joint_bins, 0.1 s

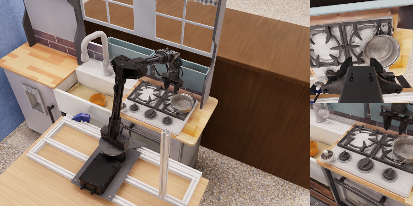R joints -9 15 7 -1 67 -5, 338 -65 101, 0 -1 -100, -12 -99 1, 38. Camera -512 -405 905, 64 31 -70, 45 -89 1

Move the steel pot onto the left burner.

128 129 129 127 125 126 167
